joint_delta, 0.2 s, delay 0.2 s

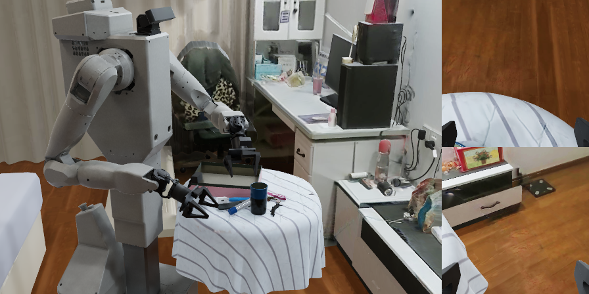R joints 32 -3 -3 126 -5 -25 0, 439 -254 118, 93 -2 -36, -2 -100 0, 89. L joints 31 37 -55 -115 48 52 0, 499 -66 187, 36 -66 -66, -86 -50 4, 89. Camera 964 -1594 876, -32 88 -34, 94 34 0

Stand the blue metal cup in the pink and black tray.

L702542300564616512512500
